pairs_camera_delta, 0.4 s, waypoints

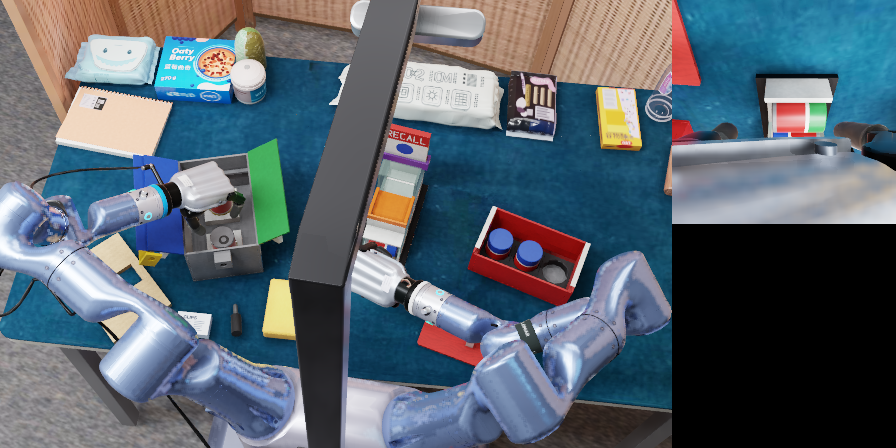R 77 92 1501, 12 8 99, -96 -26 14, 75, tips -23 59 137, -29 152 136, -29 83 76, -47 87 73, -63 88 64. L -218 -4 1528, 19 71 68, 83 -48 27, 52, tips 33 74 136, 38 144 134, 36 85 76, 53 87 71, 71 91 66. Camera 1463, 0 -48 -87

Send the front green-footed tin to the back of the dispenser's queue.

R: position x=-1 y=-26 z=+29 rotation rx=+0.0 ry=+0.0 rz=+0.1 grip=+7 thumb thumb_x=+0 thumb_y=+0 thumb_z=+0 index index_x=+0 index_y=+0 index_z=+0 middle middle_x=+0 middle_y=+0 middle_z=+0 ring ring_x=+0 ring_y=+0 ring_z=+0 little little_x=+0 little_y=+0 little_z=+0 | L: position x=+1 y=+1 z=+1 rotation rx=-0.2 ry=+0.1 rz=+0.0 grip=+7 thumb thumb_x=+0 thumb_y=+1 thumb_z=+0 index index_x=+0 index_y=+0 index_z=+0
